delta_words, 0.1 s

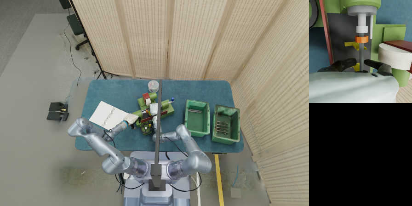R -40 1294 647, -13 94 32, -36 -35 87, 17, tips 0 106 103, -20 123 130, -26 79 87, -42 75 79, -59 69 78. L -154 1239 486, 36 91 -20, 54 -3 84, 43, tips 3 87 123, 21 125 146, 30 69 105, 44 68 91, 58 62 77. Camera 1407, -2 88 48, 100 2 0

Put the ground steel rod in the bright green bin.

R left 1 near 1 tipaway 0 open 7t500500499i500499500 L right 0 tipaway 0 close 2t500500500i500500500
